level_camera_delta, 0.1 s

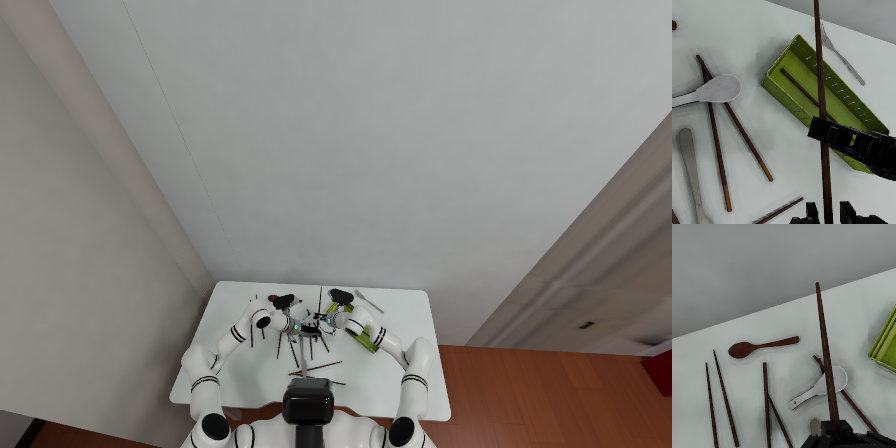R -79 1104 520, -44 80 41, 87 50 -3, 6. L -84 1102 447, 50 85 15, 86 -50 -6, 22. Camera 1306, 0 72 70, 100 0 0

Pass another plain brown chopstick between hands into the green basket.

R500500500500500500494 L492488498500500500499
